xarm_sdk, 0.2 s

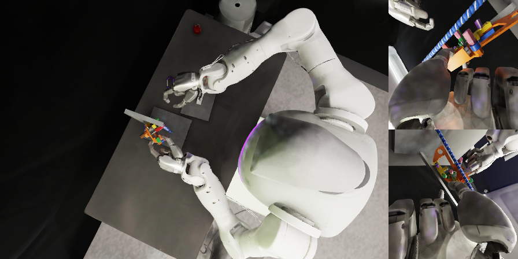R 519 -25 206, 21 77 -60, -98 19 -10, 21, tips -51 -72 198, -48 -99 197, -29 -70 100, -9 -76 95, 8 -85 85. L 500 134 186, 75 -63 -20, 64 77 -4, 32, tips -47 77 195, -46 119 195, -23 78 97, -4 79 90, 17 85 83. Camera 347 107 1089, 4 -9 -100, -90 -44 0
right.set_servo_cartesian([518.7, -25.4, 205.7, -170.6, 52.4, -93.5])
right.set_gripper_position(194)
right.move_thumb(-50.6, -71.9, 198.0)
right.move_index(-47.5, -98.8, 196.9)
right.move_middle(-29.2, -70.3, 100.1)
right.move_ring(-9.1, -75.6, 95.2)
right.move_little(8.5, -85.0, 84.8)
left.set_servo_cartesian([500.1, 134.0, 186.4, -167.7, 78.3, 152.4])
left.set_gripper_position(278)
left.move_thumb(-47.1, 76.7, 194.6)
left.move_index(-45.8, 118.7, 195.2)
left.move_middle(-23.4, 77.7, 97.2)
left.move_ring(-3.7, 78.7, 90.5)
left.move_little(16.5, 85.2, 83.2)

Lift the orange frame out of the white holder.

right.set_servo_cartesian([518.6, -25.4, 205.6, -170.5, 52.4, -93.3])
right.set_gripper_position(206)
right.move_thumb(-50.6, -72.0, 197.9)
right.move_index(-47.4, -98.6, 196.7)
left.set_servo_cartesian([497.5, 131.0, 186.3, -167.7, 78.2, 152.5])
left.set_gripper_position(0)
left.move_thumb(-47.1, 76.6, 194.7)
left.move_index(-45.7, 118.5, 195.2)
left.move_middle(-23.5, 77.7, 97.1)
